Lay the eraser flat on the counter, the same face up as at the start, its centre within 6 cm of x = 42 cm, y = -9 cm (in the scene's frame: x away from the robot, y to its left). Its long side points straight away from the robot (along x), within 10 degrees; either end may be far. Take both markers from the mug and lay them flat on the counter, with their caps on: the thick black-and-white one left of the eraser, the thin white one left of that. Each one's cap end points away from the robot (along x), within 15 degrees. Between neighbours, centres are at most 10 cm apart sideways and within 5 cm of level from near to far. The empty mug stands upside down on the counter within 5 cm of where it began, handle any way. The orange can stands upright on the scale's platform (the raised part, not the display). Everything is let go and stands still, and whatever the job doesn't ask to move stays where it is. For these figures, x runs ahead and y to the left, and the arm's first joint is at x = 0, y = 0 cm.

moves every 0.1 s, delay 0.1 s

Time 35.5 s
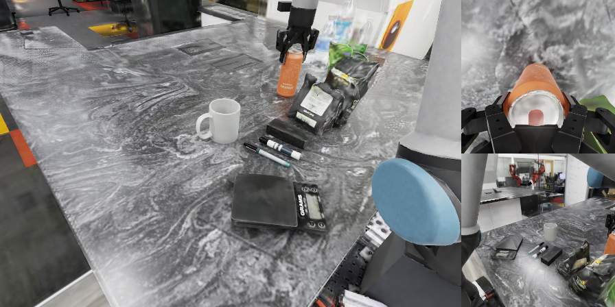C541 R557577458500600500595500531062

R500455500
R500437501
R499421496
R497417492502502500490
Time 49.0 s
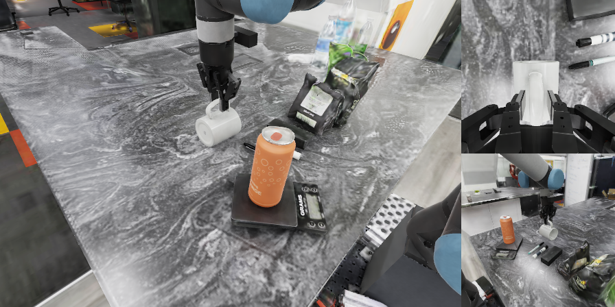C541 R498580388512599510566500425028

R502498503529500469500
R501498502525500472500
R501499501517500481500
R501499500512500486500
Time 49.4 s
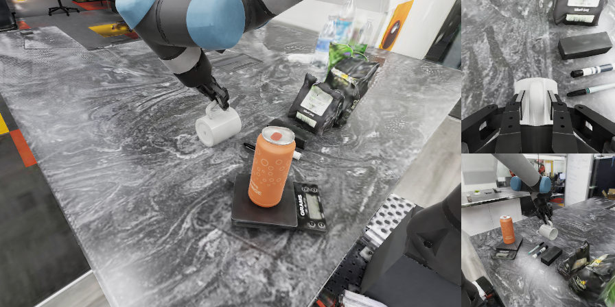C541 R499580389546578541566500425028

R501499500506500494500
R500499501503500497500
R499500501
hold
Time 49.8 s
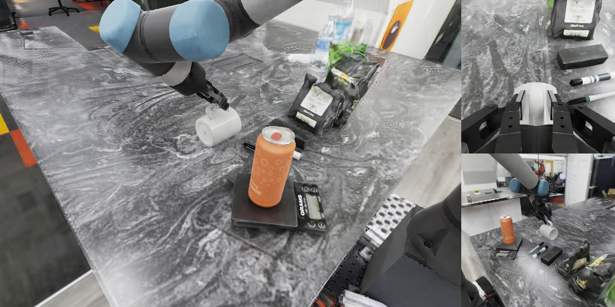C541 R500579389553571547566500425028

hold
hold
R500500500500500500472
R500499500500500500472
R500499500500500500473
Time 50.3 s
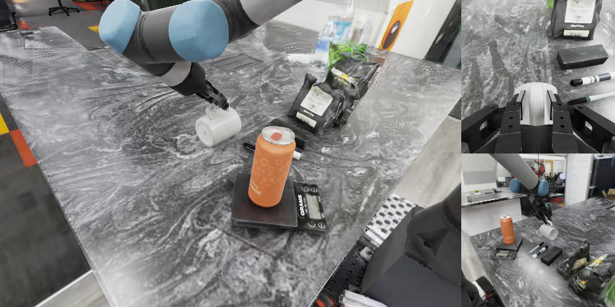C541 R499580389553570547566500425017

R500499500500500500483
R500496500497500503483
R500492500495499506483
R500491501492498509490
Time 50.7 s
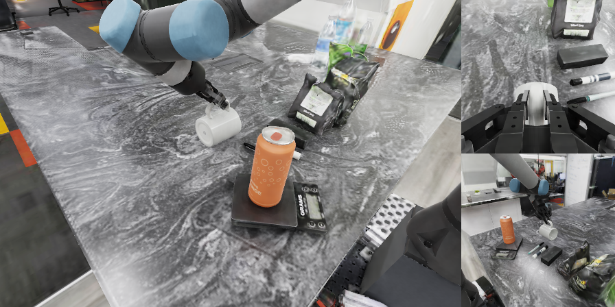C541 R499579389552572546566500425017

R501492501492497510490
R502494502491497510490
R502495501491497510490
R502496501491498509490
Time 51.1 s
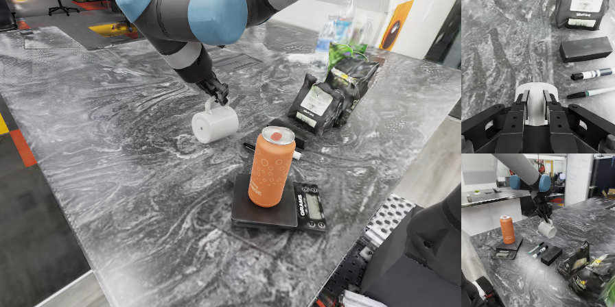C541 R499577390541582539569500428017

R502496501492498508490
R502497502493498507490
R502498502494497507490
R502498501494497507490
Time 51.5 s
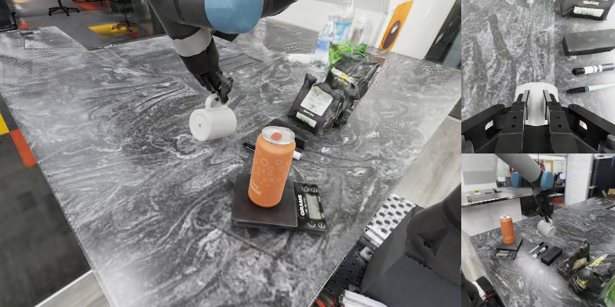C541 R499576390532589532571500429017

R502498501494497506490
R502499502493497507490
R503500502492496508490
R503501503490495510490
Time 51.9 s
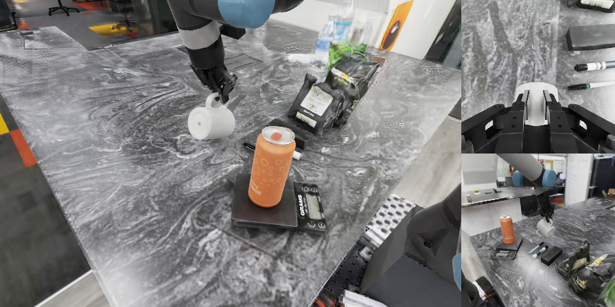C541 R500577390523594525574500432017

R503501503488494510490
R504504504485494513490
R505507505482494515490
R507511507478495517490
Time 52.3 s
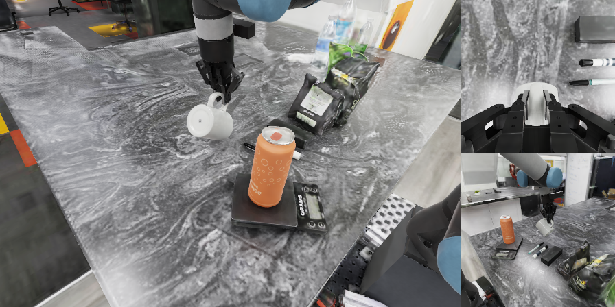C541 R500578392509599510578500438017

R507514509476496518490
R511518512474498519490
R512520516474499520490
R514523518473500520490
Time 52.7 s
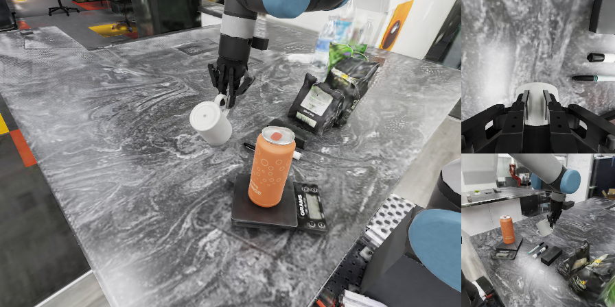C541 R503584395486597480581500441017

R512525518474500520490
R510524515476500517490
R508522512479500515490
R505515508485500510490
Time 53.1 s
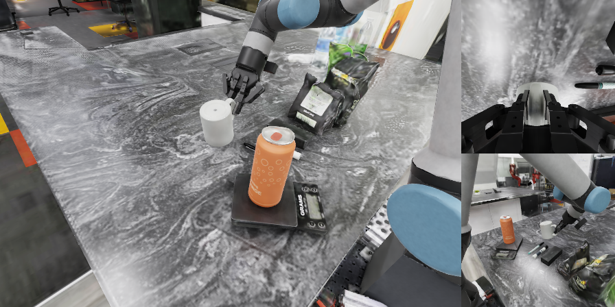C541 R507592400465580452581500441017

R504511506490500508490
R502505503496500504490
R501502502
hold
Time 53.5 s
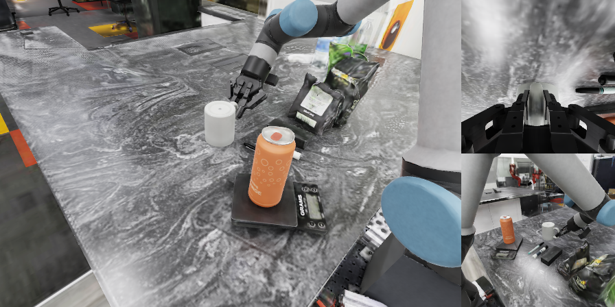C541 R508596402459571443581500441017

hold
hold
R501500500500500500528
R501499500500500500528
R503493504500500500528
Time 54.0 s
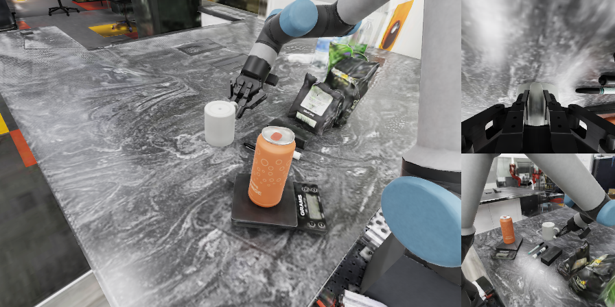C541 R508596402458571443581500441022

R505487507500500500518
R510470515502500499505
R514457519504500497500
R515442522510500493500
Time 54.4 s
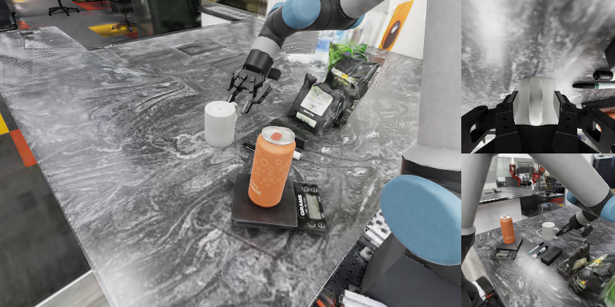C541 R511590405459571443581500441045

R514438520515500490500
R510442514518500488500
R508450510518500488500
R504465505513500491500
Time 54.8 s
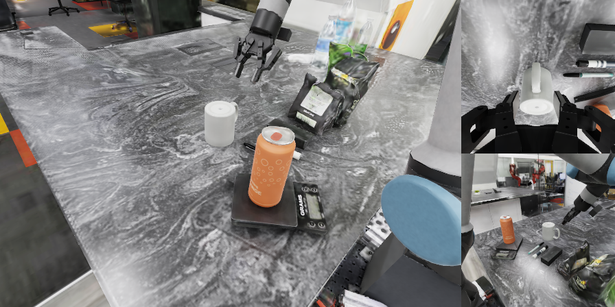C541 R515570412468584456581500441045

R502474504510500493500
R500487502505500497500
R499493501503500499500
R499497500
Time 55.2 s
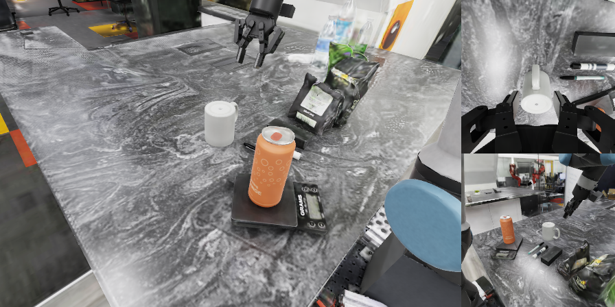C541 R516562413475591466581500441045

R500498500
hold
hold
hold
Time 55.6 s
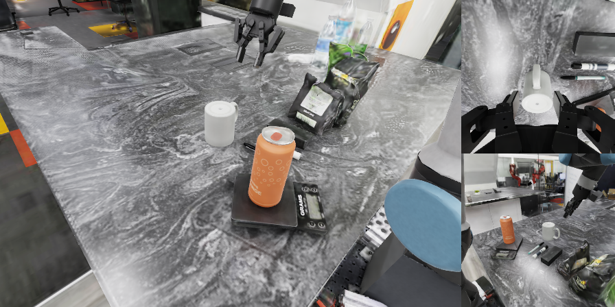C541 R516562413475591466581500441045

hold
hold
hold
hold
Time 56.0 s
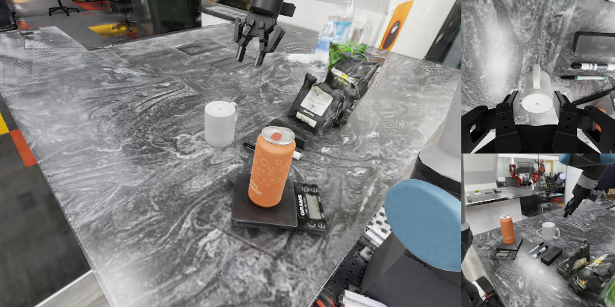C541 R516562413475591466581501441045

hold
hold
hold
hold
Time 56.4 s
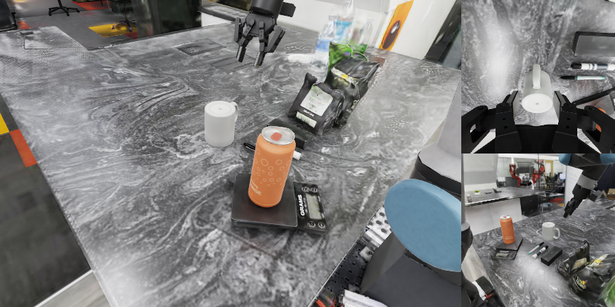C541 R516562413475591466581500441045

hold
hold
hold
hold
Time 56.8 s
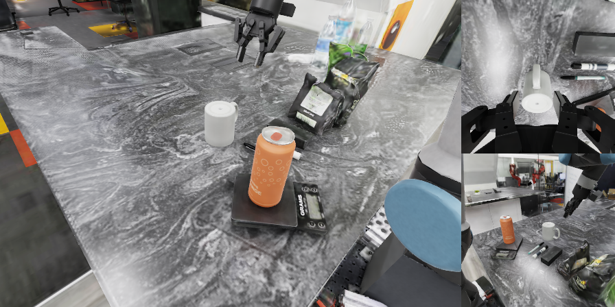C541 R516562413475591466581500441045

done
